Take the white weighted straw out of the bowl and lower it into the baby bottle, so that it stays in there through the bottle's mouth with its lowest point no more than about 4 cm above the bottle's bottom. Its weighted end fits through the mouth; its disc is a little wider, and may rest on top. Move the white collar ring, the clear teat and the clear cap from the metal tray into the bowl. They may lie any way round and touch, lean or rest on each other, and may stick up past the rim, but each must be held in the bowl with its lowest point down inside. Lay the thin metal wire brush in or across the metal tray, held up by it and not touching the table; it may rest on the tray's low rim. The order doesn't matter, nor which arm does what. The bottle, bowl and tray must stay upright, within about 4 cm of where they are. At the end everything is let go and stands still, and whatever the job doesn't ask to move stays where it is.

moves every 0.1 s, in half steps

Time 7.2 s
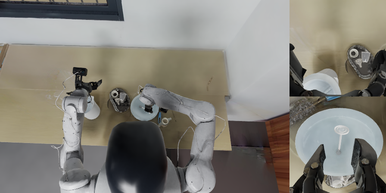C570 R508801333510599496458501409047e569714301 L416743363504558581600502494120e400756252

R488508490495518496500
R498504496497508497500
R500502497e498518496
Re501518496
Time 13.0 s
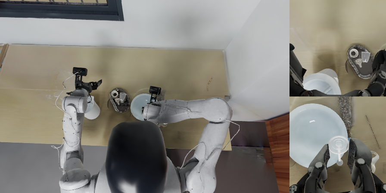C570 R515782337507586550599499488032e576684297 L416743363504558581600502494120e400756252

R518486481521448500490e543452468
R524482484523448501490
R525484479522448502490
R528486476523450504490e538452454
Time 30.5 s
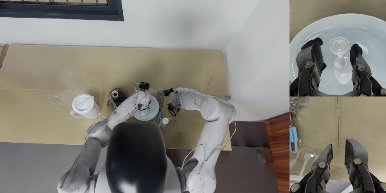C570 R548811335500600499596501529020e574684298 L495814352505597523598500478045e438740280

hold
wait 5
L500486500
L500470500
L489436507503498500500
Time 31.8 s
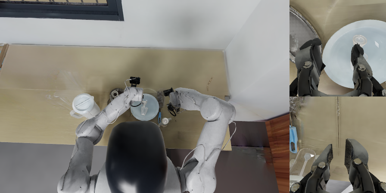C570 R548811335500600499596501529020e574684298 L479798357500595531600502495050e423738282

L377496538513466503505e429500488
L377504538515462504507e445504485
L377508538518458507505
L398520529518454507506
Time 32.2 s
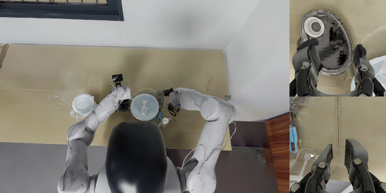C570 R548811335500600499596501529020e574684298 L456799364488591539598504520057e413739279

L417530522518450510500
L444540511514452509500
L463552498509452505500e628570450
L481550489503464500500
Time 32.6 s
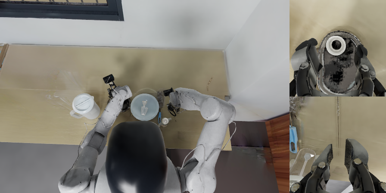C570 R548811335500600499596501529020e574684298 L441804369464582544584508554060e429752270

L497538487498478496500
L495514496500490500500
L503508497
L503504497
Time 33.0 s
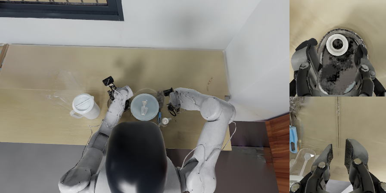C570 R548811335500600499596501529020e574684298 L440807369461582541580507560060e436753269

hold
L504502498
hold
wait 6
L500514500
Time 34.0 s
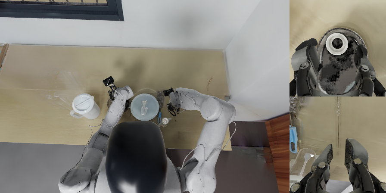C570 R548811335500600499596501529020e574684298 L440807368461583541580507560060e436753269

L500526503
L500546500
L501558498e535500493
L501552496e535500493
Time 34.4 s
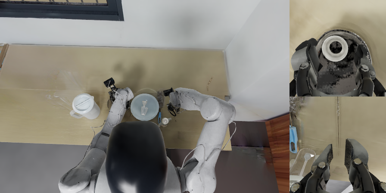C570 R548811335500600499596501529020e574684298 L440815369461582542580507560060e441753268

L504542493
L500520497498500499460
L501506498498502499460
L502498501501502498460
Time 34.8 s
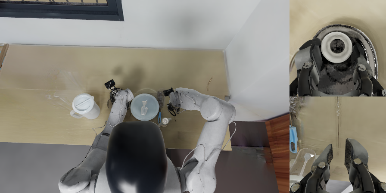C570 R548811335500600499596501529020e574684298 L440819368462583541580507560049e443752268

L499498502501500498460
L499500502500500500460e511500499
L497498503e513498497
L503490500
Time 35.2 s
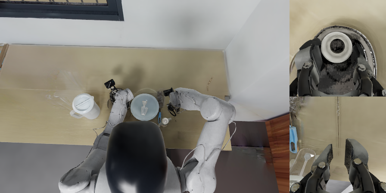C570 R548811335500600499596501529020e574684298 L440819369462583541580507559049e444753267

L498480499
L499454502
L497436503
L499444507
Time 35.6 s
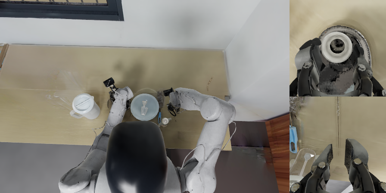C570 R548811335500600499596501529020e574684298 L440810368463584540580507560049e443753267

L498460506
L497480503e511500496
L497490503e513500497
L504502498
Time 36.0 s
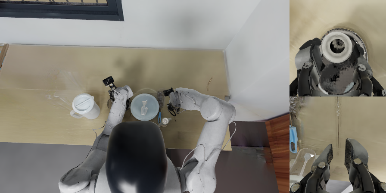C570 R548811335500600499596501529020e574684298 L440807369462583541580507559049e443754266

hold
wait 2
L504494498500506500490
L509490495500514500490
L519482487497530500490
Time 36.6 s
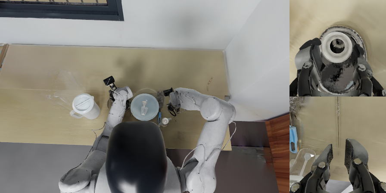C570 R548811335500600499596501529020e574684298 L442805368466584543585507553049e442755264

L527478481496542502490
L533472476496550502490
L538474470494554501490
L541476467493556502490
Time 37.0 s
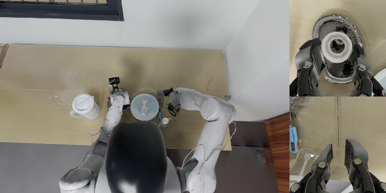C570 R548811335500600499596501529020e574684298 L449801363481585548597509523049e437760259

L544480466492556504490
L547482466492556504490
L545484465491556505490
L546490463491554508490
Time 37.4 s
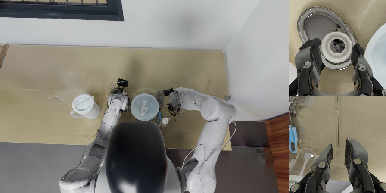C570 R548811335500600499596501529020e574684298 L460798355501589545596511476049e430761257

L549492463491554508490
L552494463491556508490
L551494464491556511490
L549496463493554515490e422458552
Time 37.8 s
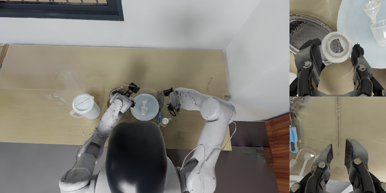C570 R548811335500600499596501529020e574684298 L472797346513593535578512439049e423759260

L538496467497556519490
L552510463497556516490
L553524461497554516490
L544550466497538510490e491480524
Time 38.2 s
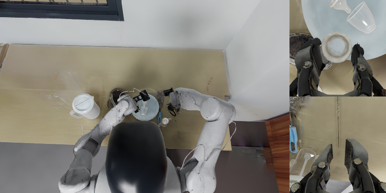C570 R548811335500600499596501529020e574684298 L483801338516595527548516414049e419754266

L532566477498524506490e487482518
L501558493499510507490
L497540497
L498520499502500501514
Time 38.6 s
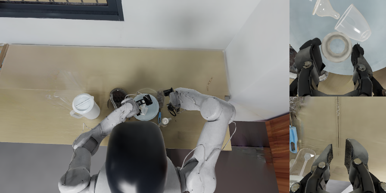C570 R548811335500600499596501529020e574684298 L485810337515595525542517411050e417752268

L500510497499500502511e490486512
L501502498500500500508e486482517
L493498505
hold
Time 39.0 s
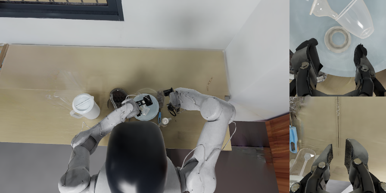C570 R548811335500600499596501529020e574684298 L485811336515596525542517411059e416751269

hold
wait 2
R501514496 L499482502
R502526491 L499464502
R503538490 L486424507501496496500
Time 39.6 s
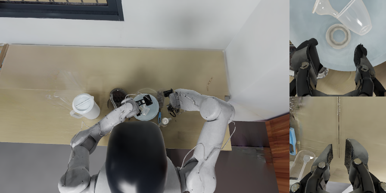C570 R548815334500600499596501529020e574686298 L485806336515596525542516411059e413749270

R504540493 L472396508501490493500e452460523
R501536496 L437388516503478484506e417454509
R500532497 L408392520507470480506
R497524500 L388404521509466476509
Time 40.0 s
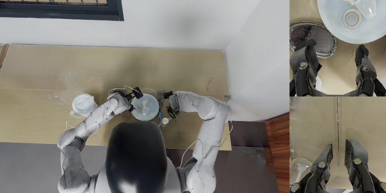C570 R549821333500600499596501528020e573690300 L474787338521594528556512418063e401743270

R498516499 L389410517509464474506e395462451
R499508502e508510499 L386414514509464474509e394452446
Re508506499 L382410519514464477506
L392416517515466479508
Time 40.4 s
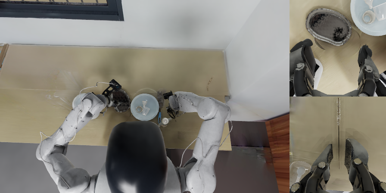C570 R548823333500600499596501529020e573692300 L449767341531585543578503438075e380734258

L399424512514470480505
L425446508510478488500e449458452
L451466506508486494500e463462469
L477486502504494498500
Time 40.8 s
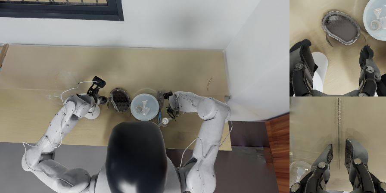C570 R548823333500600499596501529020e573692300 L436756343531579553586500449078e371728249

L493496502
hold
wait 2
R501504498
R501504498501500498480
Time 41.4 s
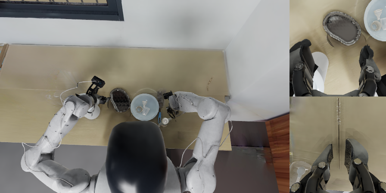C570 R548823333500600499596501529015e573692300 L435756343531579553586500450078e371728249

R500504500501500498480
R503502497500500500491
hold
hold
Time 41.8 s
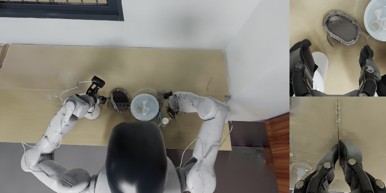C570 R548823333500600500596500529000e574692300 L435756343531579553586500450078e371728249

hold
R501482496
R501464498
R501452506
R499450507
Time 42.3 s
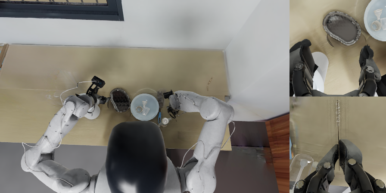C570 R548817333500600499596501529000e575688298 L435756343531579553586500450078e371728249

R500470503
R499488504
hold
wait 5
R495486509
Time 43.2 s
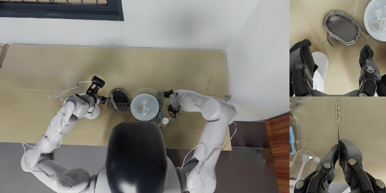C570 R548814333500600499596500529000e575685298 L435756343531579553586500450078e371728249

R490474518500502503500
R471450541502508507500
R454432555502512510500
R422430562505514512500
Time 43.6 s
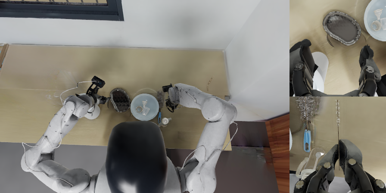C570 R541804341495600499597505522000e574683297 L435756343531579553586500450078e371728249

R399440559505518512500
R378466544504518514500e474524515
R368488530503518515500e473542519
R361504514502518517500
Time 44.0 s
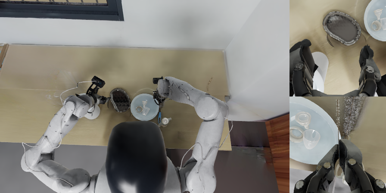C570 R518797349486599504599514508000e568686300 L435756343531579553586500450078e371728249

R362508515506516515500
R363510514506516515500
R365510512504516514500e450560516
R363510514504516514500e446566512
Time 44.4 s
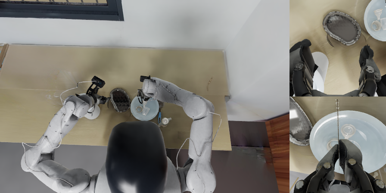C570 R491798353477597510597523496000e557696303 L435756343531579553586500450078e371728249

R360510511504518517500
R366516511506518515500
R368522512507516514500
R397548508504510508500
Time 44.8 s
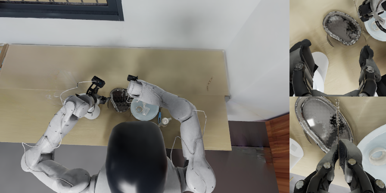C570 R465801356470594518593533486000e542708303 L435756343531579553586500450078e371728249

R424568504503506505500
R458578504
R475576502
R492558501
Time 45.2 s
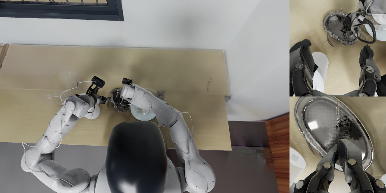C570 R456815357468593520592535484000e529719298 L435756343531579553586500450078e371728249

R498542499
R500520500500502500524
R500508497498500499524
R498502499500500500518
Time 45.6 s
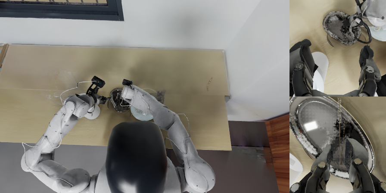C570 R456818357469593519592535484022e526723296 L435756343531579553586500450078e371728249

Re506510499
hold
R498502496
R500502497
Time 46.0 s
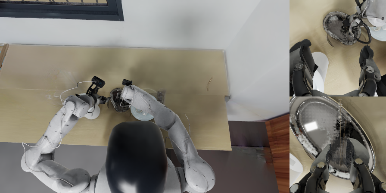C570 R456818357469593520592535484024e527724296 L435756343531579553586500450078e371728249

hold
hold
R504486498
R507468498
R526428501504496498518
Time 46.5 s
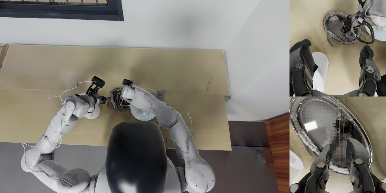C570 R457814356469593519593534484027e532720299 L435756343531579553586500450078e371728249

R545400499509494495518
R567390498518490494532
R573396493521486494524
R559428492514488496521
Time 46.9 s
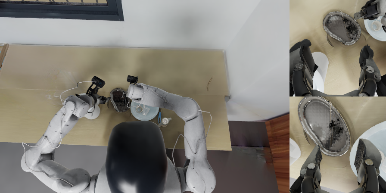C570 R470795356472592527595531494063e550705304 L435756343531579553586500450078e371728249

R537452497510492498510
R517480498504496498505
R507494501
hold
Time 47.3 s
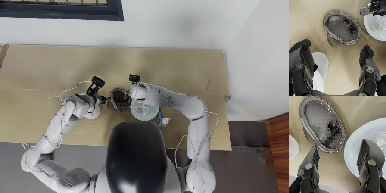C570 R473791355472592529595530497069e555700304 L435756343531579553586500450078e371728249

hold
hold
hold
hold
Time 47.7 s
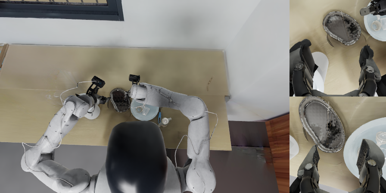C570 R474791355472592529595530497069e555700304 L435756343531579553586500450078e371728249

hold
hold
hold
hold
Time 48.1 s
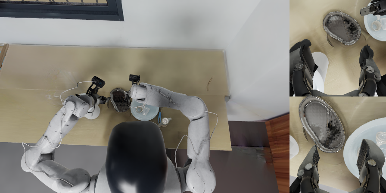C570 R474791355472592529595530497069e555700304 L435756343531579553586500450078e371728249

hold
hold
hold
hold
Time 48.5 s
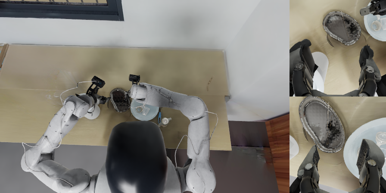C570 R474791355472592529595530497069e555700304 L435756343531579553586500450078e371728249

done
